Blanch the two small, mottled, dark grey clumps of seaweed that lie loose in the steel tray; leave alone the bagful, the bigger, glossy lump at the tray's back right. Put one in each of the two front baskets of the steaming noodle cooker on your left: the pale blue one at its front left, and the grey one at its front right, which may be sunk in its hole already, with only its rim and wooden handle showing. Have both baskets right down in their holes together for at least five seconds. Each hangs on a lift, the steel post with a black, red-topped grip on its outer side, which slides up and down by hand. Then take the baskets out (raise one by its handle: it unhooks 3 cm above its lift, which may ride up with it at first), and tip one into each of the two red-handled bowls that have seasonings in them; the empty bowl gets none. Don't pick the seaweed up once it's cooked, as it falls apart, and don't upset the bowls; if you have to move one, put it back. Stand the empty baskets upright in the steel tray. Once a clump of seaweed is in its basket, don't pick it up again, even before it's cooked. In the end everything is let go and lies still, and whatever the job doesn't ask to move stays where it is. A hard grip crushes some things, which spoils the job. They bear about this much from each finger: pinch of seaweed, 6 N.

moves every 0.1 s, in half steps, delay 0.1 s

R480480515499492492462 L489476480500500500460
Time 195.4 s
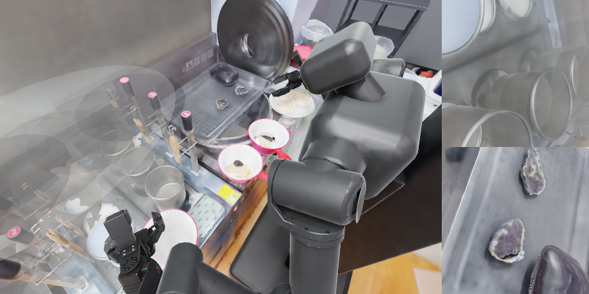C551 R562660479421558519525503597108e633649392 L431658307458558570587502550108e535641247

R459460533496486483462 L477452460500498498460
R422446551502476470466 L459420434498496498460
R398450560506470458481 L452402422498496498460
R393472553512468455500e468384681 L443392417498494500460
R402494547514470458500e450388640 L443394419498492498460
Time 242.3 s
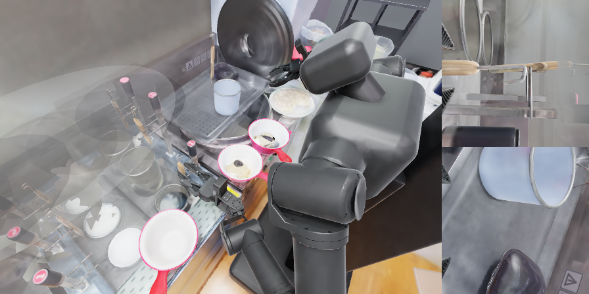C551 R559645478420556520516487598070e651638397 L460661358421490561561498579033e542641247

L496500499500498500472
L498500500500500500487
L498500500500500500487
L498500500500500500487
hold
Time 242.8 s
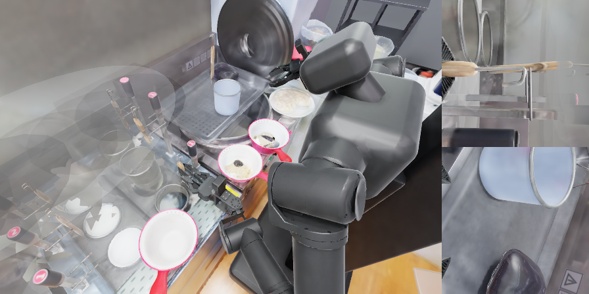C551 R559645478420556520516487598070e651638397 L459661358421490560561498579014e542642247

hold
hold
hold
hold
hold
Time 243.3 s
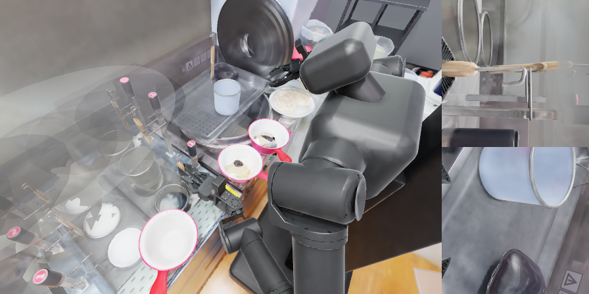C551 R559645478420556520516487598070e651638397 L459661358421490561561498579014e542642247

hold
hold
hold
hold
L498464500
L496430497
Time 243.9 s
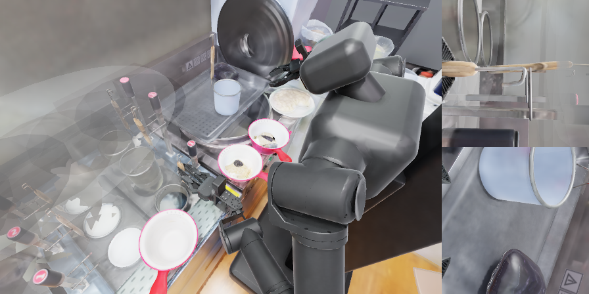C551 R559645478420556520516487598070e651638397 L459661358421491561561498579014e541641247

L498386498
L500370498
L506360501e503480476
L506362501e506486485
L504362499
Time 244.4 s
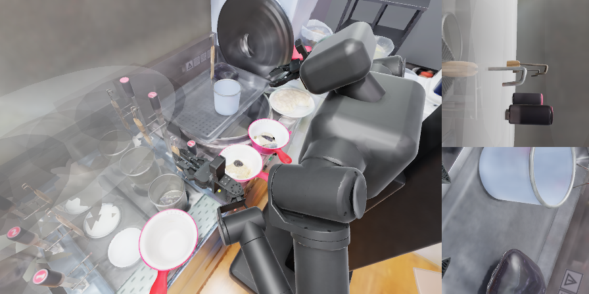C551 R559645478420556520516487598070e651638397 L458635358421492560561498579014e539636240

L502360498
L487368494504510501490
L469376492504518501490
L464400487503524496490
L468420485503528490490
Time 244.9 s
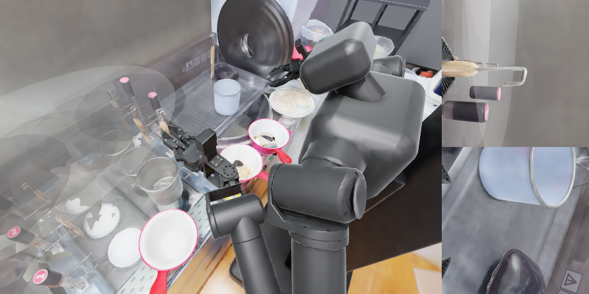C551 R559645478420556520516487598070e651638397 L455608358427495568568494573014e532632237

L483436479502528484490
L493444477503526482490
L520450477505528477490
L538458473506530471490
L564464477511532463490
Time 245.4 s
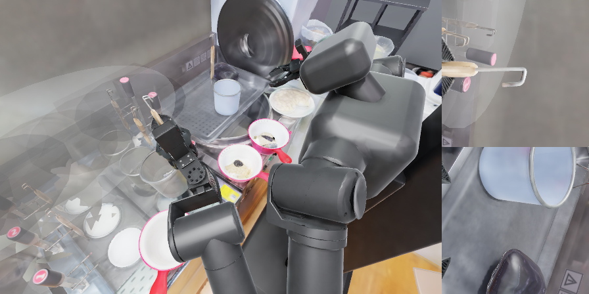C551 R559645478420556520516487598070e651638397 L457595354449505586582474550014e526625232

L580466479514532458490
L587474496523530455490
L583478512531528456490
L579496525533526454490e544536518
L574510531533524452490e547540525
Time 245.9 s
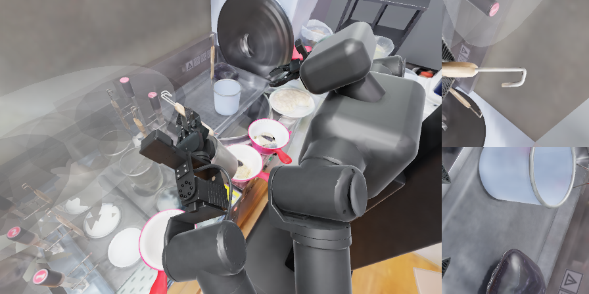C551 R559645478420556520516487598070e651638397 L477588354477501597575436518014e531622229

L559512527526518461490
L544514520516512472490
L523508511508506485490
L512502504503504494490
L506498501
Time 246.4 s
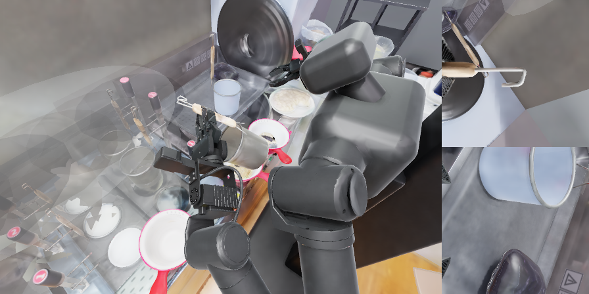C551 R559645478420556520516487598070e651638397 L487591358487490599558418500014e539628232

L504498501e503506505
L504498501
L502496500
hold
hold
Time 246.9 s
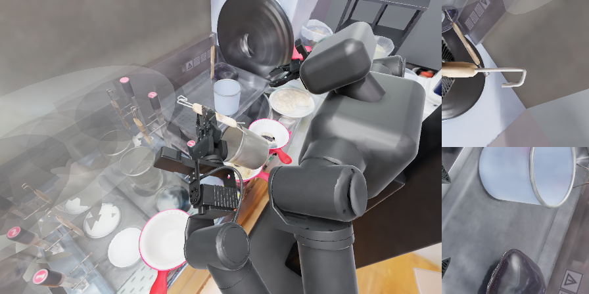C551 R559645478420556520516487598070e651638397 L487591358487490599557418499014e540628233

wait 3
L510522512502500484490
L521546523504500470490
L538576532507500452490
L546592535508500443490
L544602529509496437490
L536606519507492436490e609492530
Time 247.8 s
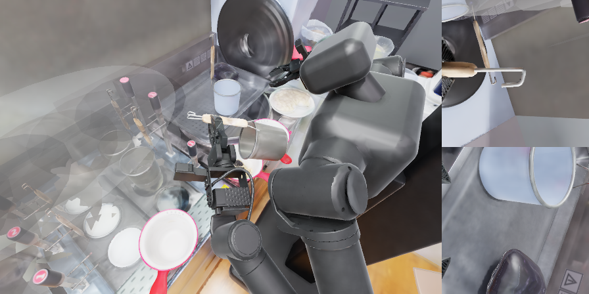C551 R559645478420556520516487598070e651638397 L494606365483490598526404495014e553631237

L512610500508486441490
L488612486510482447490
L469614473507480451490e527474492
L464610467509480453490e503478480
L476598470510484457490
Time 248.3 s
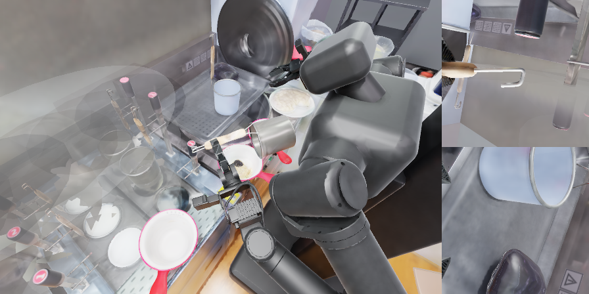C551 R559645478420556520516487598070e651638397 L492633362464493593480403485014e570628241

L486586474510486459490
L491576477512486461490e497490490
L491574477514486462490e488492484
L500566484511490467490
L498554488510492475490
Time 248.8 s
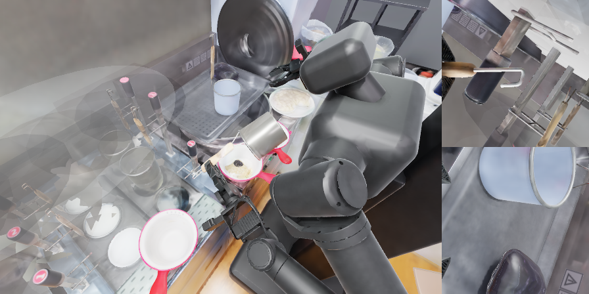C551 R559645478420556520516487598070e651638397 L487653355451498587451418471014e570626239

L499528494506496487490e489500494
L502506500e487498490
L506496503
L504494503
L502496502
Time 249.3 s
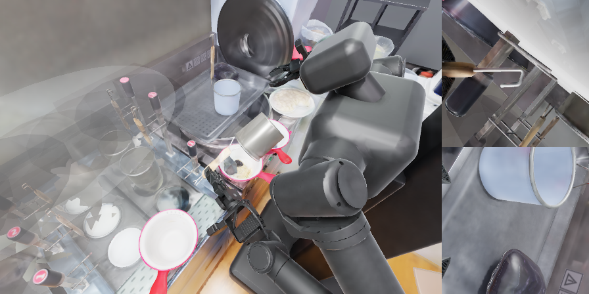C551 R559645478420556520516487598070e651638397 L486658354448500585445423467014e569626238

L502496502
L502496502
L502496502
hold
hold
hold
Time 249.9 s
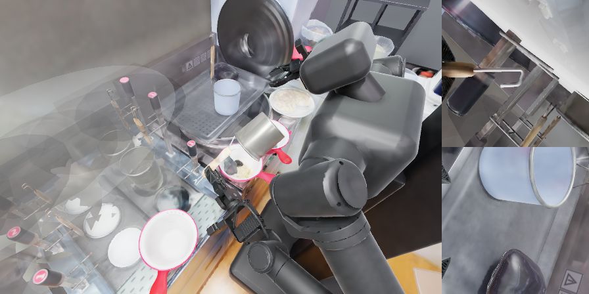C551 R559645478420556520516487598070e651638397 L487658354448500585445423467014e569626239

hold
L502470516498502512490
L503440533496506526490
L499404550498508540490
L498384558499510550490e459530506
L495372566500512557490e440540512
L496372570499514561490
